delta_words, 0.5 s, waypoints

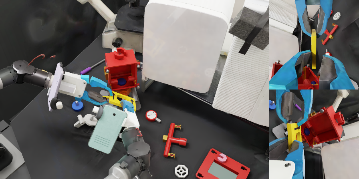R -43 905 658, -22 38 90, 38 -82 43, 10. L -94 905 705, 92 38 -11, -39 82 -42, 26. Camera 1119, 0 78 63, 100 0 0

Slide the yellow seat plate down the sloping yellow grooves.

R left 1 tipaway 0 close 10 L left 25 up 10 away 3 tipaway 0 open 2
